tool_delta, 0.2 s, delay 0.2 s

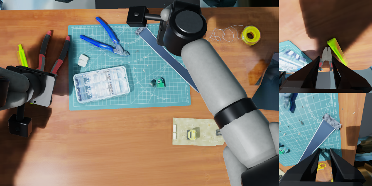R 126 677 254, 0 100 0, 18 0 98, 30. L -181 672 135, 8 95 31, -97 0 24, 35. Camera 691, 7 98 16, 100 -8 0

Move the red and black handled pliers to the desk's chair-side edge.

R500500500500500500470 L503501500500500500465
